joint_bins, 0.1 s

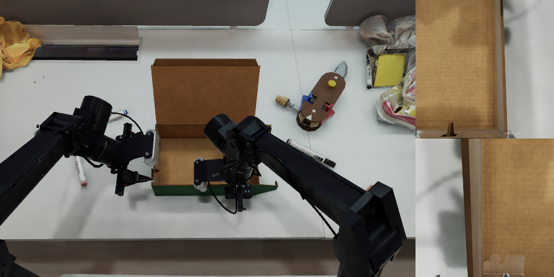R joints 40 108 86 -68 -1 -52, 270 -72 70, -4 0 -100, 100 2 -4, 35. L joints -13 93 68 -51 38 73, 297 125 114, 0 -66 -75, -100 0 0, 44. Camera -2 -2 848, 46 -1 -89, 1 -100 1

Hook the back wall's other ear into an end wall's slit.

127 127 130 126 127 127 90 124 128 128 129 126 124 127
